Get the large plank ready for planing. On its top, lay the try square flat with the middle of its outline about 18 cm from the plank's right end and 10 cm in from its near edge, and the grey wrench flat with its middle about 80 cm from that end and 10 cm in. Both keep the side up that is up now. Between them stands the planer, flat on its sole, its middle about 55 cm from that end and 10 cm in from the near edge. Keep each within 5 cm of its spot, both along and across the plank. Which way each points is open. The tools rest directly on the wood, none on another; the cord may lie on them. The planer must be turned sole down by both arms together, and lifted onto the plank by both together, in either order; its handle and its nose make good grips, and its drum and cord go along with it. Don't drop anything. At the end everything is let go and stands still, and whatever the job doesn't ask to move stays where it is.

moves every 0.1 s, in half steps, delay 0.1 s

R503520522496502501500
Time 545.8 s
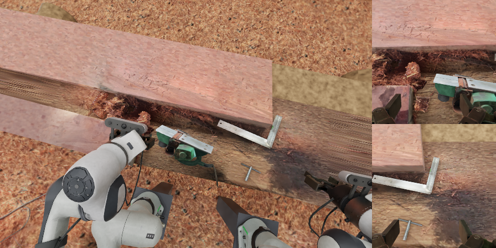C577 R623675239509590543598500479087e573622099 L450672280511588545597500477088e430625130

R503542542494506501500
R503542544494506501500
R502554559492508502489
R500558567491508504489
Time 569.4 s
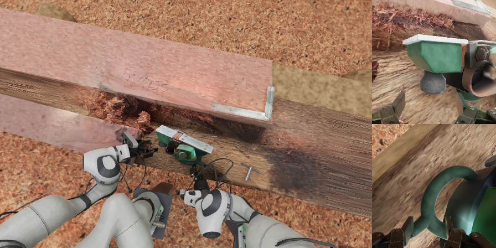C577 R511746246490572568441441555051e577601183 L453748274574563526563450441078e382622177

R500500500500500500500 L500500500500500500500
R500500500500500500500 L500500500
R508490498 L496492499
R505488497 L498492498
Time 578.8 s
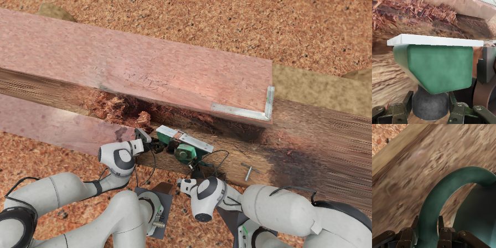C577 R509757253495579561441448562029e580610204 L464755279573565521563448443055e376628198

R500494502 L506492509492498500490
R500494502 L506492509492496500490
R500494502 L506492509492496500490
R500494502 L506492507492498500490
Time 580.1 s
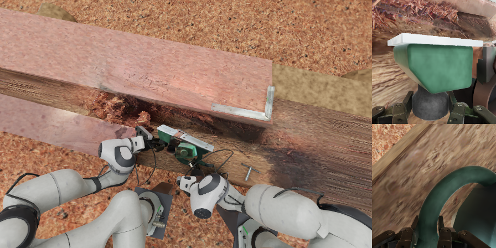C577 R509755252496584555444453568029e582609202 L464753280571568516564446446055e381622201

R474468473480502510490 L485476487471504508490
R469466472478502511490 L480478484472506510490
R465466469478502511490 L478478482470506511490
R462466467478500513490 L475480481470508513490
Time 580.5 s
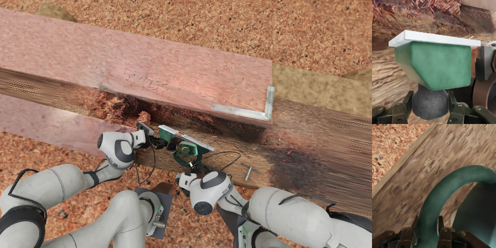C577 R507751249494590542451461578029e584606197 L464750279568574504566442452055e392613203

R462468465480500512490 L473480477470508513490
R459466464478500513490 L472480475470510513490
R457462460479500515490 L470480474470512513490
R452458459477500515490 L467478470468514515490
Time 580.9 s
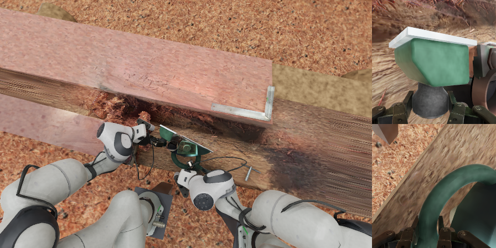C577 R504748246491594532458468585029e585604195 L463747278564577492567439458054e401607205

R450456458475502518490 L465478469469518517490
R446452456474504522490 L463478469466520522490
R441450455472506524490 L461476470464522524490
R439450454469508527490 L459478472463524526490
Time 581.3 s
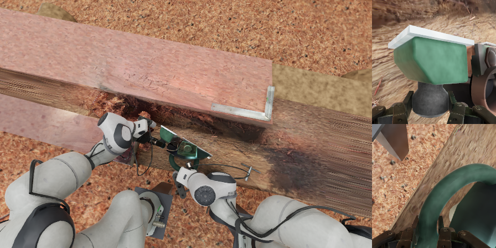C577 R501743240486597519466478591028e589603192 L461743274558578476569438463054e410603208

R433448453466508532490 L455478471461524527490
R431446454462508535490 L455480471461524529490
R429444454459510537490 L453480471461522529490
R431444455458510542490 L455482471461520529490
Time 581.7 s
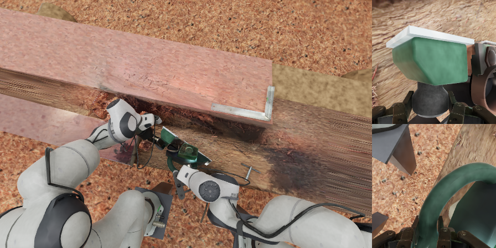C577 R497739234477597506477489597028e598605195 L461739272542579454574441467054e418603216

R435442455458510542490 L456486468461520529490
R440442460458510544490 L461488470461520527490
R447440464459510546490 L465492473460518525490
R455440471459510546490 L470496476458518523490
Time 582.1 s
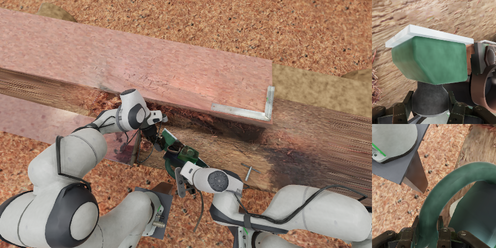C577 R493735229464593492485503599028e610612202 L460736269524576439581450469054e419605223

R460440476459512548490e623606559 L475496477456516524490
R468442482460510550490e626618553 L478498482456516526490
R473446489461510549490 L481498486455514528490
R482452502462508551490 L484500493455512528490
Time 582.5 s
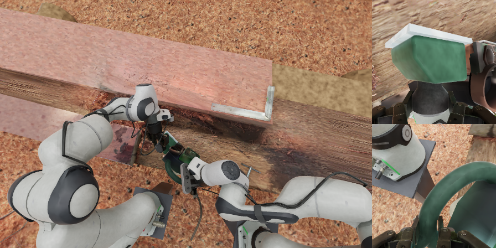C577 R493732227451585480489516598028e622621207 L461735268512569428586456472054e417611233

R488456509462508553490 L485504499455510530490
R494460520460506554490 L489508504453508530490
R500464527458504554490 L490512508453506530490e495622610
R504470530456502554490 L490516510451504531490e503630608
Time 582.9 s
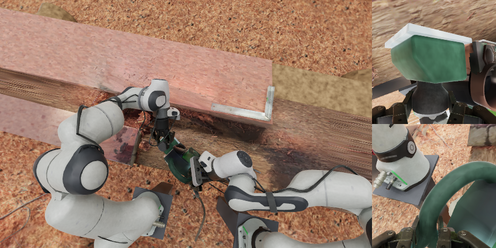C577 R497731229436571471489529595028e637635209 L465736270500557418591467476054e418621246

R504474536458500552490 L488518513453502530490
R494474528468500542490 L477516507462502523490
R500500500500500500490 L500500500500500500490
R500500500500500500490 L500500500500500500490
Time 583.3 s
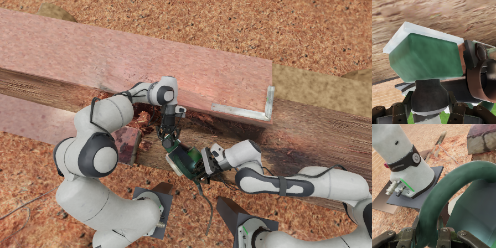C577 R502732233425554462485542590028e650654208 L471738273496552415594473480055e421629255

R498498498505498495490 L498496498
R491492498506496499490 L487492495
R487492495506496501490 L479490490
R487490495506496501490e490490508 L479488488
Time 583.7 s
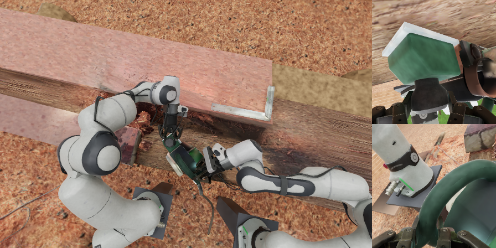C577 R504733233425555463487543589028e651655207 L473739275496553415594474479055e423630256

R487490495506496501490e490490508 L479488488
R486490493506496501490 L479488488
R486490493504496501490 L479488488
R487490495504496501490 L479488488
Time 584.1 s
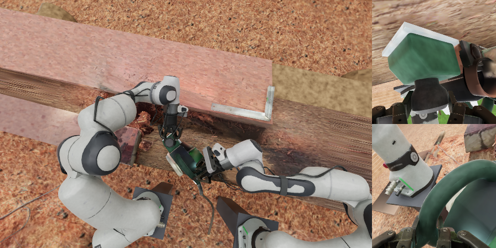C577 R504733233426556463487543589028e650654207 L473739274497553415594473480055e422630256

R487492495 L482490492
R489492496 L484490493
R489492498 L489492496
R494490501 L494494501
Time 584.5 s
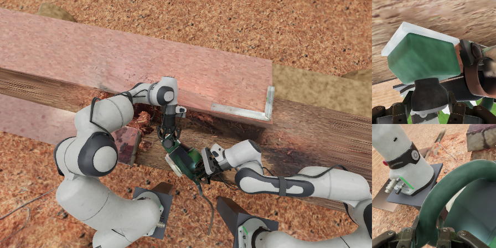C577 R503733232427557463486541590028e649652208 L471739273498552415594473481055e421630255

R497490503 L497494503
R497490505 L499494504
R497490505 L499494504
R499490504 L499496504
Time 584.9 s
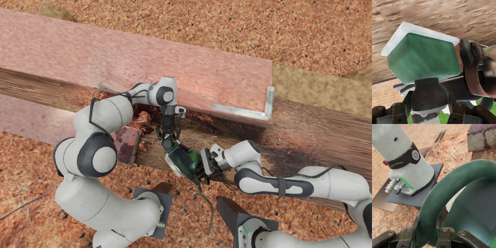C577 R503733232427557463486541590028e649652208 L471739273498552415594473481055e420629255

R498492502 L499496504
R498492502
R498492502
R498492502
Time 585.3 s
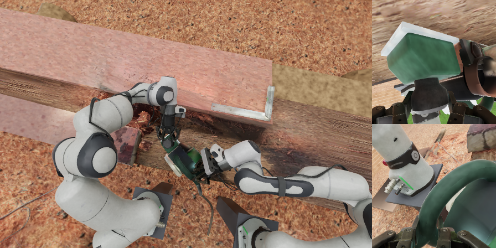C577 R502733232427557463486540590028e649652208 L471738273497553415594472480055e421629254

R498492502
R501492504 L500500502
R501492504495500505490 L501502504497502503490
R506494509491500506490 L504506507493500504490
R509496514489500506490 L508510510489500506490
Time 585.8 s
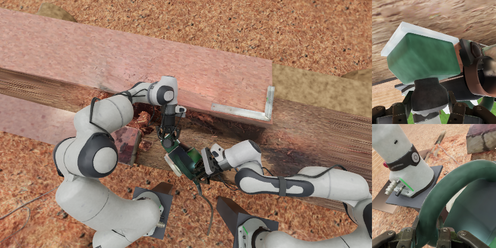C577 R502732233425555463486542590028e650654208 L471737274496552415594473479055e422629255

R517502523485498507490 L512520516485498507490
R520510526485498507490 L514530519483498508490
R522514528485498505490 L516536519481496508490
R517516523487498505490 L514536516483496508490
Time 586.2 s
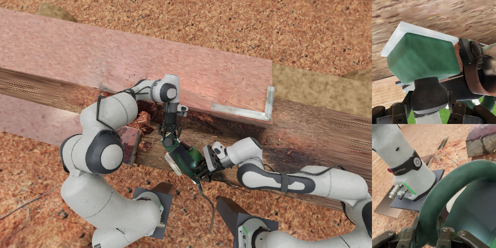C577 R504731235423550460484546587028e652658207 L472738276494549413594474479055e425633258

R514516519487498505490 L511534512484496510490
R512514516489498504490 L506532511484496510490
R510514516489498504490 L504530509486496511490
R507514513488498503490 L504530507486496511490
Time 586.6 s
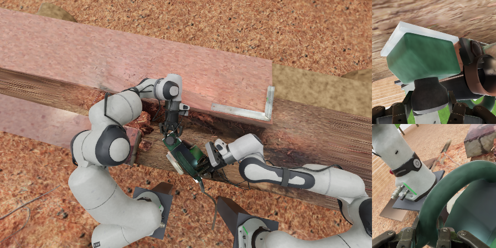C577 R506732237422546458483549585028e653663207 L474740278493543410594473480055e427639262

R506514511490498502490 L503528505488496511490e492562528
R503512505492498500490 L500524502490496510490
R503512503494498499490 L500524500494496510490
R502512502495498497532 L500522498496496509523
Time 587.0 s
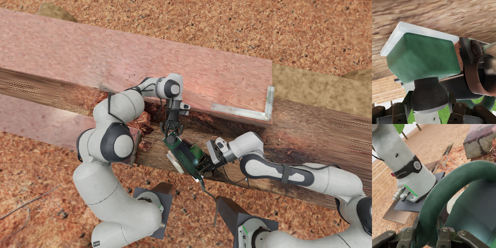C577 R506733239421543457482551584028e654665207 L474741279493540409595474481055e428643265

R502512500495498497532 L502522498498496509523
R502512500495498497532 L502522498498496509523
R500500500500500500524 L500500500500500500520
R500500500500500500512 L500500500500500500506
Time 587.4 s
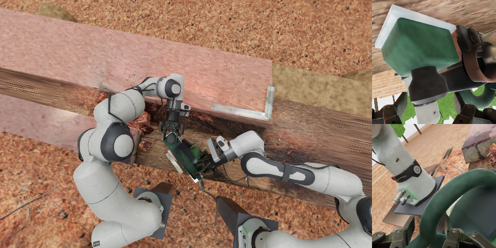C577 R506730241419540458482551584053e654666207 L474738277490537408595475480075e428643265

R507520492 L498504500
R509536486498498492500 L498514502
R510548479497496488500 L501526506504494501500
R509554478497494486500 L502532508505494503500e507502503
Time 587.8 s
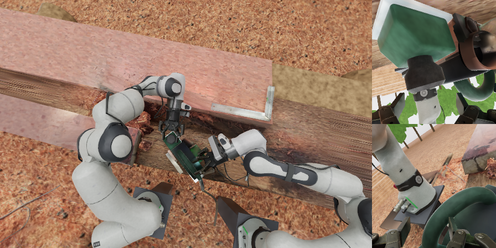C577 R505724244416537460481549585059e655668206 L473734276488535407594473478078e427643265

R509556476497494486500 L502532508507494503500e507502503
R511556475497494486500 L502532508507494503500
R509554476497494486500 L506530507506496501500
R510546479499494486500 L507524505
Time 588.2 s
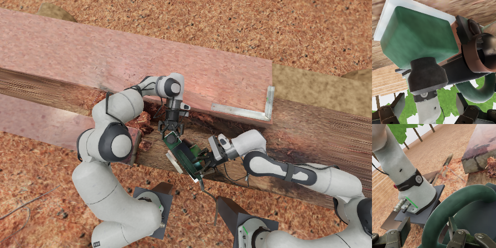C577 R505726243416536460481550584059e655669206 L473736277489535407594474479078e427643265

R509534486501494487500 L508516500
R509522494504496489500 L506510499
R510514498504498491500 L503504497
R508508500503498495500
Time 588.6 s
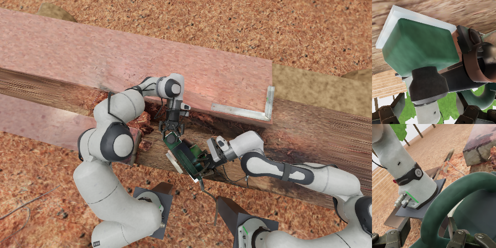C577 R505730240418539457481552583059e654668207 L474739277490537408595475479078e428644265

R504502501
L498498498
R496494501
R496492501
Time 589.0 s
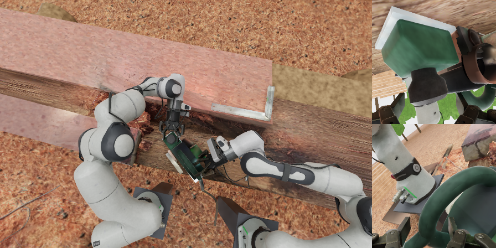C577 R506732240420542457482551584059e654665207 L474739277490537408595475479078e428644265

R496492501
R496492501
R498490502505510493500 L500494502509494502500
R501488506509518484500 L501492504519488504500
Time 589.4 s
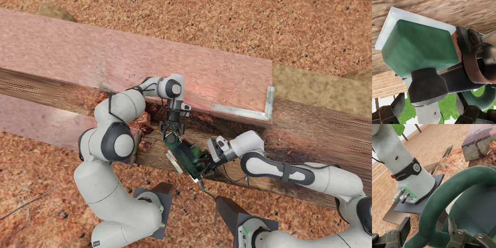C577 R506732241420542457482551584059e654664207 L474739277490537408594474479078e428642264

R503486505513528475500 L499488506530482506500
R510488500517532466500 L497478503535478509500
R517496494520534459500 L495472497537476510500
R521504493521536455500 L494474493539476512500
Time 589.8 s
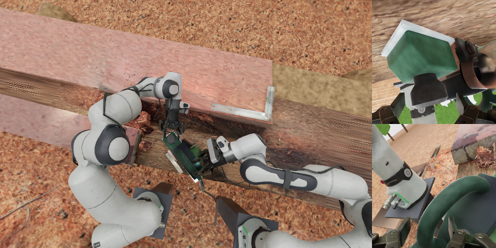C577 R504728243419550469495547588059e653658206 L475740280496549413596477483078e426637261

R521510493521536453500 L494480489539476512500
R520516496520536451500 L495486487540476514500e487398411
R518518500520536451500 L497490484538476514500e494404407
R516520507522538450500 L497492484537474512500
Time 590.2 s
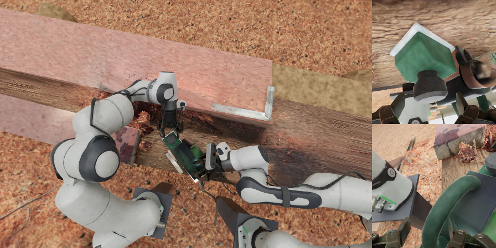C577 R504726242426565486517539590059e645637201 L474739282503566425598482489078e423624251

R513522512522538450500 L497496484537474512500
R509522514524538452500 L493498487537474512500
R506522519524540452500 L491498486537476512500
R505522523525540454500 L491498488538476514500
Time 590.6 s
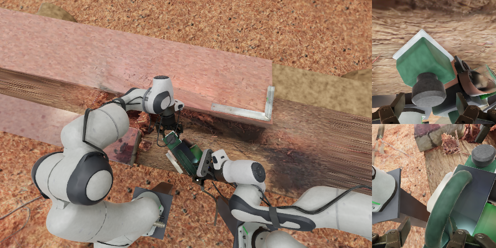C577 R502726241439579502537526589059e626615194 L475740282509579439599486497078e424614240

R508520527525542454500 L489498488538476514500
R513520532525542456500 L487500488538476514500
R511520534526544458500 L486502491538476516500
R510522537524542460500 L482504492540476516500
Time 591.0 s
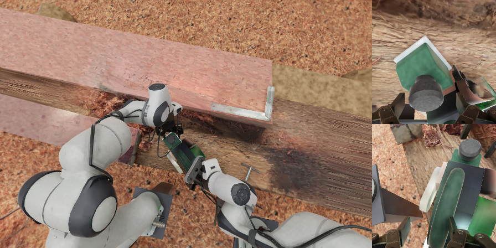C577 R500727240459589519555507583059e602600179 L476741282513589456599488507078e431604227

R505516544524542460500 L480508492540478516500
R503514544522540460500 L476510493542478515500
R496510548520534469500 L472512494536482517500
R486502550518528478500 L471514496532486518500
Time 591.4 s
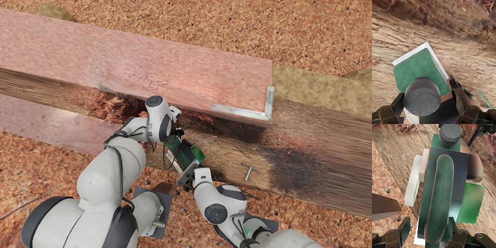C577 R503731240484593533568486572059e587596170 L477743282516595475598489517078e445599213

R482500551517524482500 L479514498528488515500e587500430
R483496547514518489500 L492508500518492508500e560502454
R480492541511512496500 L496504499511496506500
R478488533508506500500 L494500501505498503500
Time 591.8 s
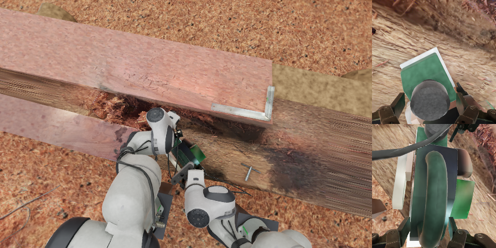C577 R503733243498592540573474563059e580597170 L475745281511599487597492521078e456598204

R482484530507504503500 L493498506
R482482529505504505500 L495498507
R481480527505504505500 L497498505
R485484524505504503500 L501498504
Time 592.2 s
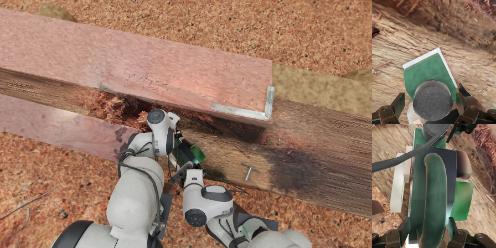C577 R502733244499591541574473562059e578597170 L474745281510599488597493522078e458598203

R492490518 L503498503
R496498511 L502498502
R499502504
hold
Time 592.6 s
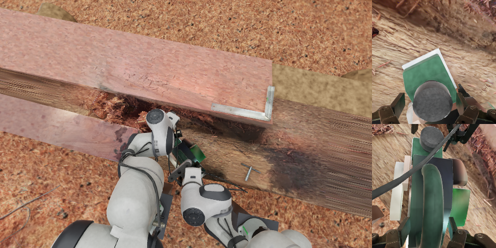C577 R501731247499590543575472561059e578597171 L474745281510599489597492522078e458598203

hold
hold
hold
hold
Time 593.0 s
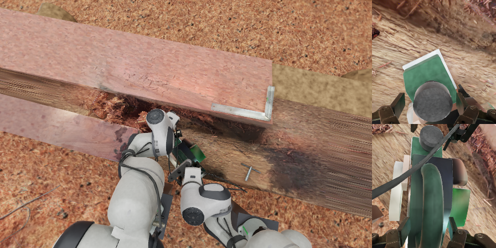C577 R501732247499590543575472560059e577597171 L474745282510599489597493522078e458598202

hold
R504502501 L504502499
R509504502 L507504496
R506504501500500502460 L506504499500500500460
R504504499498498502460 L506502499500498500460
R501504496498498502460 L502502500500498500460
R501504494498498502460 L502502500500498500460
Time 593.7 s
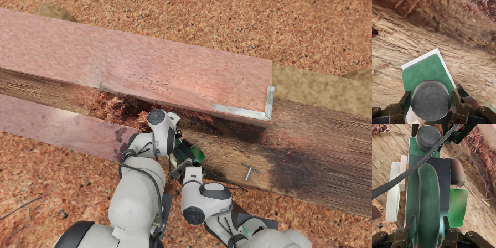C577 R502732248500590543575472560030e577597171 L475745282510599489597493521052e459598202

R501504494498498502469 L498504498500498500460
R501504494498498502469 L498504498500498500460
R501504494498498502469 L498504498500498500460
R501504494 L498504498
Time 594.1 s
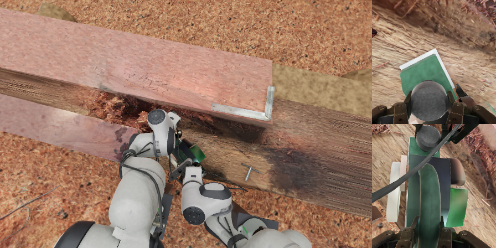C577 R502732248499590543575472560030e577597171 L475745282510599489597493522052e459598202

R501504494 L498504498
R501504494 L498504498
R501504494 L498504498
R501504494 L498504498
R501504494 L498504498
R501504494 L498504498
R501504494 L498504498
R501504494 L498504498
R501504494 L498504498
R501504494 L498504498
R501504494 L498504498
R501504496 L498504498
R501504494 L498504498
R501504494 L498504498
R501504494 L498504498
R501504494 L498504498
R501496494 L498496498
R501490494 L498490498
R501464494 L498464498
R501438494 L498438498
R501402494 L500402500
R502366498 L508368507503506503490
R502328508e651494490 L511334522505508503490
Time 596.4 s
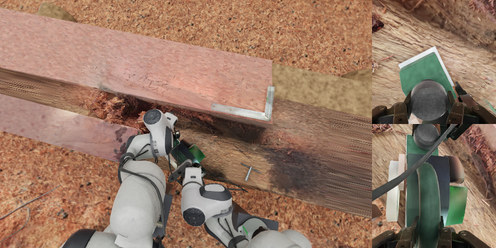C577 R502729246500591543573471561029e581597170 L473740279512598486596492527052e463599196

R501342512e638498495 L516356527509510502490
R499326516499500506490 L515344532509510502490e568534395
R499328535497494507490 L512346547508508500490e551526432
R496356529497494505490 L509376541508508498490
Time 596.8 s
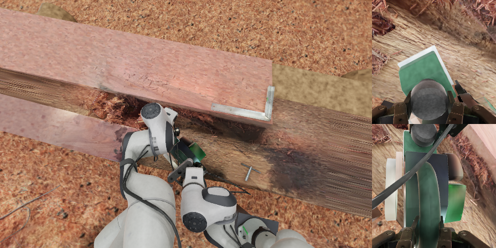C577 R503716248501590543574471560029e592596169 L473726280509599487596495528052e470601185

R494348548499492504490 L504370558508504498490
R493366563499490504490 L501384569505502497490
R490374578499488504490 L495392583502498498490
R490382586499486504490 L493398590502498500490
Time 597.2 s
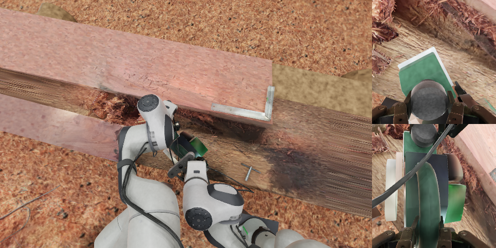C577 R504703256499590543572471563029e598597170 L473714287510599490595493530052e472602183

R490398594499486504490 L492414598500498498490
R491412602499486504490e493504524 L494430604498498498490
R488426607499486504490e474502524 L491442608497496497490
R483434583501488504490 L490450588e446482583
